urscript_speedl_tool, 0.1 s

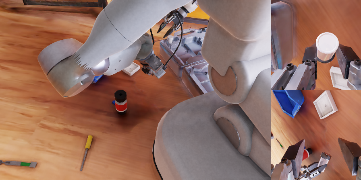R 134 653 948, -65 71 -28, 67 71 23, 51. L 99 751 771, 29 86 42, -72 48 -50, 25. Camera 867, 0 75 66, 100 0 0

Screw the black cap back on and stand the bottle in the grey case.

speedl(in_tool([-0.001, 0.032, 0.005, -0.04, -0.05, 0.00]), a=5) # right
rq_move(129) # right
speedl(in_tool([-0.074, -0.032, 0.014, 0.17, -0.40, 0.57]), a=5) # left
rq_move(255) # left
